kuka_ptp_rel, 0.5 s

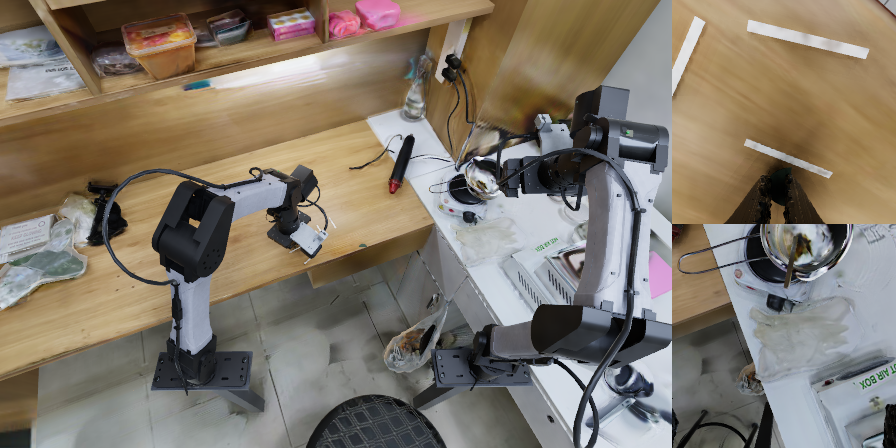R joints -14 78 100 -85 -5 -13, 276 -361 308, 45 -1 -89, -1 -100 1, 94. L joints -30 116 78 -52 0 94, 319 127 15, 1 0 -100, -82 57 -1, 9. Camera -162 17 857, 54 -1 -84, -1 -100 0

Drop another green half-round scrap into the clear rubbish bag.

L: PTP_REL {A1 -20.03, A2 2.85, A3 7.24, A4 5.52, A5 2.39, A6 -40.54}
L: GRIP(6.6)
